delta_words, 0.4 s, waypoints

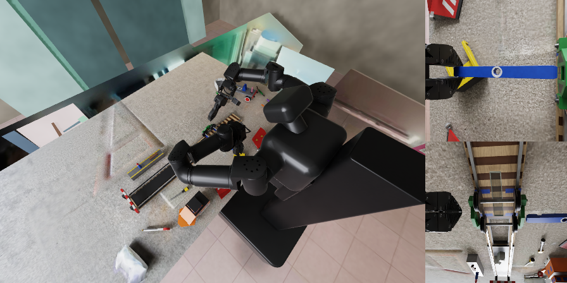R -25 907 742, -50 71 -50, -50 -71 -50, 0. L 158 932 484, 18 97 -19, 71 0 71, 18. Camera 996, -1 85 52, 100 1 0

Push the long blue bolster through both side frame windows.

R left 2 down 4 near 2 tipaway 0 L left 2 away 4 tipaway 0 close 18
